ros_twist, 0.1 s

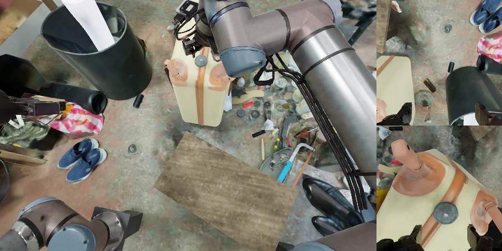R 661 98 641, 32 18 -93, -49 87 0, 68. L 369 462 730, 48 0 -88, -1 100 0, 87. Camera 228 31 1129, 31 13 -94, 17 -98 -8

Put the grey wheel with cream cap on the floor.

right_twist: {linear: {x: 0.008, y: 0.010, z: -0.084}, angular: {x: 0.00, y: 0.00, z: 0.00}}
right_gripper: {position: 0.068}
left_twist: {linear: {x: 0.000, y: 0.000, z: 0.000}, angular: {x: 0.00, y: 0.00, z: 0.00}}
left_gripper: {position: 0.087}
